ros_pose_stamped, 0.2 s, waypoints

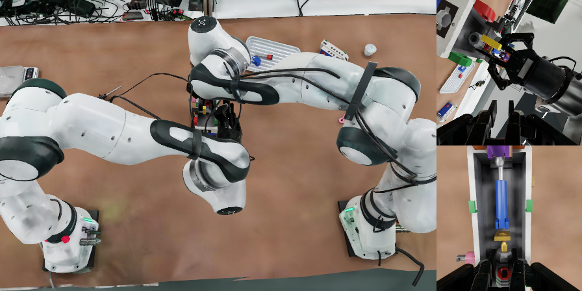R 369 25 238, -1 0 -100, -8 -100 0, 26. L 288 -39 339, 99 -5 -13, 14 49 86, 22. Camera -271 20 1221, 43 -2 -90, -4 -100 0
right_pose: {position: {x: 0.3688, y: 0.0248, z: 0.2384}, orientation: {x: 0.999, y: -0.041, z: -0.005, w: 0.002}}
right_gripper: {position: 0.0262}
left_pose: {position: {x: 0.2879, y: -0.0386, z: 0.3394}, orientation: {x: 0.391, y: 0.642, z: 0.316, w: 0.579}}
left_gripper: {position: 0.0220}

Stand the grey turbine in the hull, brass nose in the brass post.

right_pose: {position: {x: 0.3708, y: 0.0266, z: 0.2379}, orientation: {x: 0.999, y: -0.042, z: -0.002, w: 0.002}}
right_gripper: {position: 0.0000}
left_pose: {position: {x: 0.2878, y: -0.0389, z: 0.3403}, orientation: {x: 0.391, y: 0.639, z: 0.317, w: 0.582}}
left_gripper: {position: 0.0226}
